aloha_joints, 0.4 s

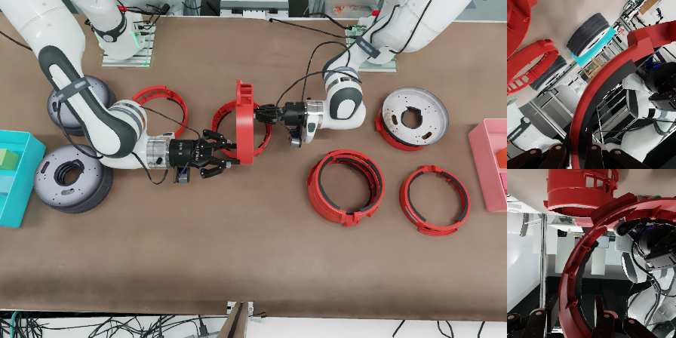R joints -2 36 31 -103 93 120 40, 576 -24 294, -1 100 -3, -100 -1 -1, 41. L joints 4 32 -37 -127 -111 117 26, 408 5 217, 0 -100 1, 73 0 68, 16. Camera 881 24 1056, -33 0 -95, -1 100 0
[0.066, 0.565, -0.647, -2.225, -1.938, 2.034, 0.459, 0.19, -0.033, 0.631, 0.533, -1.790, 1.629, 2.093, 0.690, 0.47]

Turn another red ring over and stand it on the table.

[0.066, 0.565, -0.647, -2.225, -1.938, 2.034, 0.456, 0.00, -0.001, 0.704, 0.530, -1.706, 1.625, 2.113, 0.722, 0.47]
